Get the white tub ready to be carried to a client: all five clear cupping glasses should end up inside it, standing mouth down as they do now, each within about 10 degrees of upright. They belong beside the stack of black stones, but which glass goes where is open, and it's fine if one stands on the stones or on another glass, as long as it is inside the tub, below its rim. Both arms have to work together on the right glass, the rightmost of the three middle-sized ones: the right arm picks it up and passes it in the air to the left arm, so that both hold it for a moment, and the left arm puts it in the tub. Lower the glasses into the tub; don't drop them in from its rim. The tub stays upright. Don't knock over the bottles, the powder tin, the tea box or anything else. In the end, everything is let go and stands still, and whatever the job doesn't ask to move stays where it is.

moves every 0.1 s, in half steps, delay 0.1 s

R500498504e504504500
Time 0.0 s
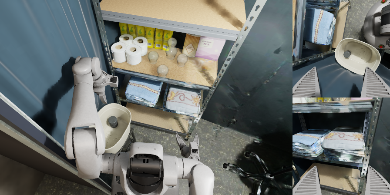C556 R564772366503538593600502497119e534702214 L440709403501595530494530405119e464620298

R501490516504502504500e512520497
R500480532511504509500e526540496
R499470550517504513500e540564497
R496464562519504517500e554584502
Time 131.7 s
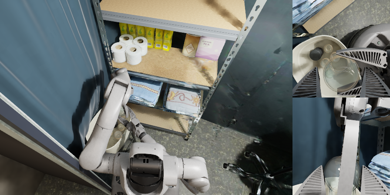C556 R451782416437503578578500563093e561778283 L454785414497599484562490422113e476655359

hold
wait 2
R500498502 L500500500500500500495
L500500500500500500495
R500496502 L500500500500500500492
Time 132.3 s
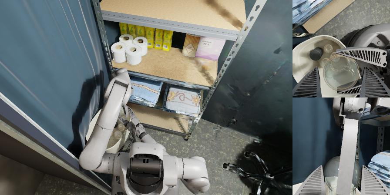C556 R451783416438504578578500562093e561778284 L454785414497599484562490422110e476655359

R500496502 L500500500500500500492
R500496502 L500500500500500500492
L500500500500500500492
L500500500500500500492
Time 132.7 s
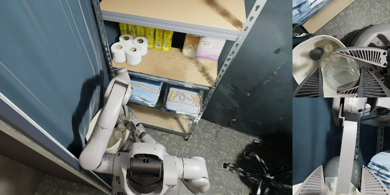C556 R452782416438504578578500562093e561778284 L454785414497599484562490422097e476655359

L500500500500500500492
L500500500500500500495
R500498500500500502524 L500500500500500500495
R500498500500500502524 L500500500500500500506
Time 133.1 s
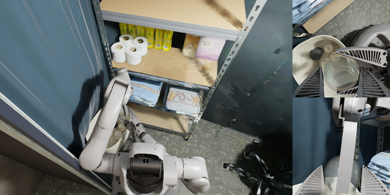C556 R452782416438503578578500562097e561778284 L454785414497599484562490422094e476655359

R500500500500500500515
hold
hold
hold
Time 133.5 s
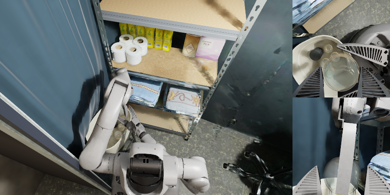C556 R452782417438503578578501562115e562778283 L454785414497599484562490422094e476655359

hold
R513500483
R526496466
R539494449
R546492443
R541494449
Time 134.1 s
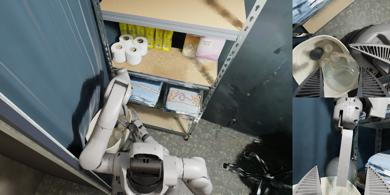C556 R457779410438503578578500562115e567776278 L454785414497599484562490422094e476655359

R543488455
R551478458
R547478459
R554468462
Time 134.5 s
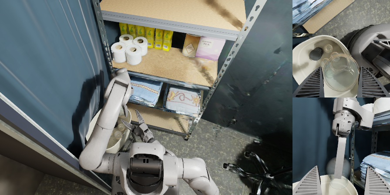C556 R466775403438503578578500562115e577772271 L454785414497599484562490422094e476655359

R568454463
R570452463e585446478
R564458462e585440482
R548464471
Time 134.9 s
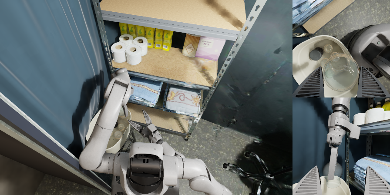C556 R480765398438503579579500562115e590764266 L454785414497599484562490422094e476655359

R534476474
R517490483
R503500490
hold
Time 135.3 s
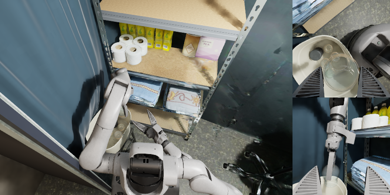C556 R486761394438503578578500562115e598757264 L454785414497599484562490422094e476656359

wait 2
L488518499500502502500e498506506
L461564493500508504500e489524523
L429624481498514506500e479550546
L407674458496518504500e470576562
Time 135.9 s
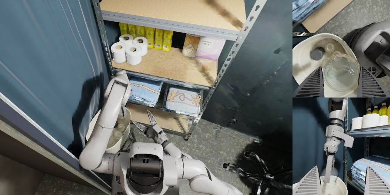C556 R486761394438503578578500562115e598757264 L449793414495599486559491420094e475659362

L403704428496518502500e464598567
L413712398496516498500e460610563
L427698375496514494500e459614553
L445668369496508494500e463610541
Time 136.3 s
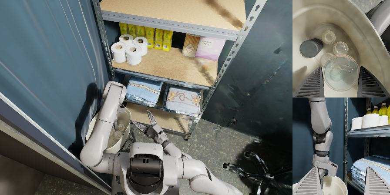C556 R486761394438503578578500562115e598757264 L431831401491599487549493413094e468675373

L464628382496504494500e470590526
L479578419e481560515
L491534460e490528507
L497508490
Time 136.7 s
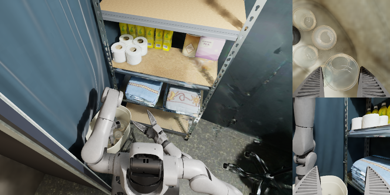C556 R486761394438503578578500562115e598757264 L424852383494599485546490412094e463690378

hold
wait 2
L498514500
L498526500
L500532500
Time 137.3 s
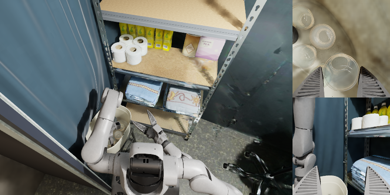C556 R486761394438503578578500562115e598757264 L424854382494599485546489412094e463692378

L500530500
L500528500
L498520498
L498518498
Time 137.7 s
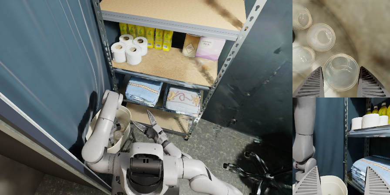C556 R486761394438503578578500562115e598757264 L424859383494599485546489412094e462697379

L498520500
L498520500
L498518500
L498516500
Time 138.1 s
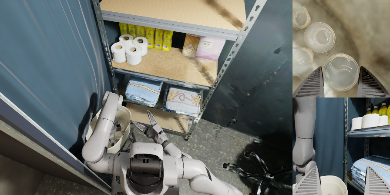C556 R486761394438503578578500562115e598757264 L424863383494599485546489412094e462700379

L498514500
L498514498
L498512500
L498510500
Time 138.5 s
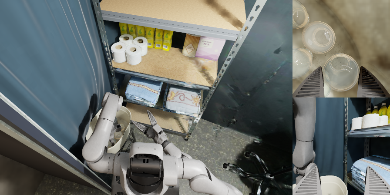C556 R486761394438503578578500562115e598757264 L424865382494599485546489412094e461703379

L498510500
L498510500
L498508500e508514495
L498506500e508512495
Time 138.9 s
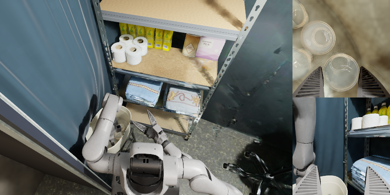C556 R486761394438503578578500562115e598757264 L424867383494599485546490412094e461705379

L502506498
L502506500
L502506500
L502506500
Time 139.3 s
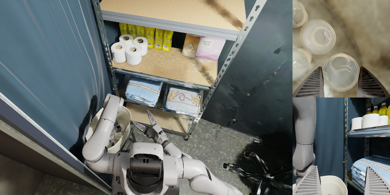C556 R486761394438503578578500562115e598757264 L424868382494599485546490412094e462706378

L500506500
L500506500
L500506500
L498506500
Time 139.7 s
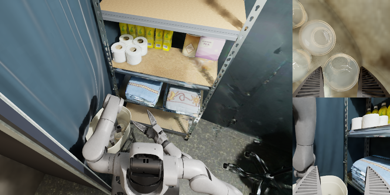C556 R486761394438503578578500562115e598757264 L424869383494599485546490412094e462707378

L498506498
L498506498
L498504498
hold
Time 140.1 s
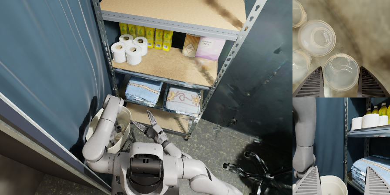C556 R486761394438503578578500562115e598757264 L424870383494599485546490412094e462708378

hold
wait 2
L498502500500500500516
L498502500500500500516
L500500500500500500511
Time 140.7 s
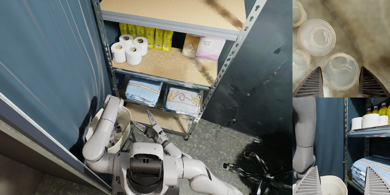C556 R486761394438503578578501562115e598757264 L424870383494599485546490412103e462708378

hold
L502486500
L502474500
L502470504
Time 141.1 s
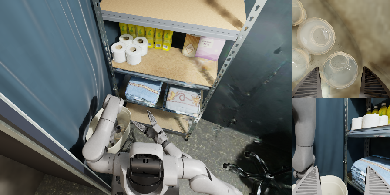C556 R486761394438503578578501562115e598757264 L423869382494599485546489412108e462707378

L504470506
L504470506
L504470506
L504468504
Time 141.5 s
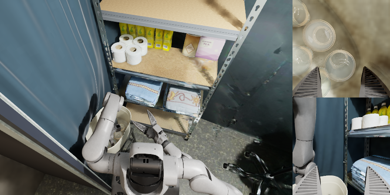C556 R486761394438503578578501562115e598757264 L423863382494599485547490412108e463702378

L504468504
L504468504
L504480504
L504492504
